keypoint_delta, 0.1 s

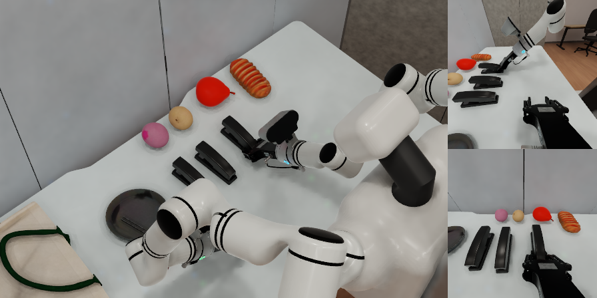R 67 1409 1007, -53 65 55, 72 0 70, 31. L 38 1385 744, 58 64 50, 66 0 -75, 47. Camera 1426, 0 82 58, 100 0 0

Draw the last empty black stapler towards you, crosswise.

R501497499523499522478499479 L500500500503500497497500504
